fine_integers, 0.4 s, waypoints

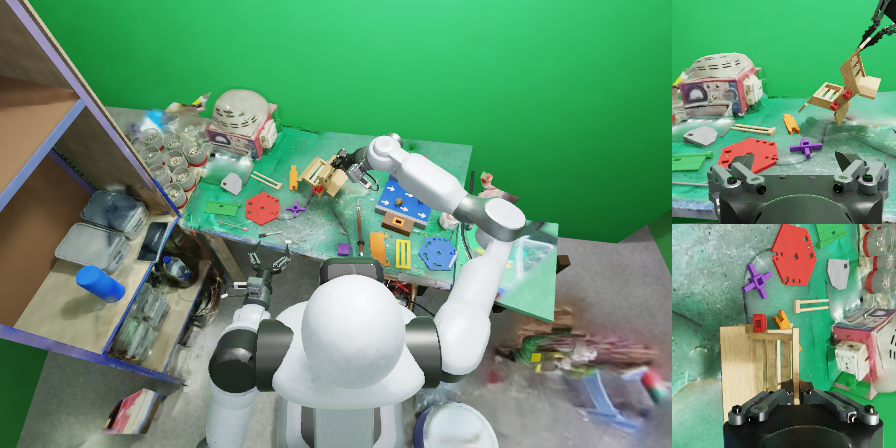R 668 18 209, 45 51 -73, 39 63 67, 6. L 413 214 128, 95 -13 -27, -14 -99 -3, 90. Camera -128 30 1247, 48 -2 -88, -2 -100 1
66787,1797,20913,7842,25530,9513,594,41319,21380,12761,24505,-2084,18570,8980

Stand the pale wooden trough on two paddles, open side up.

57581,2547,19820,9293,21009,11769,0,41319,21380,12761,24505,-2084,18570,8980
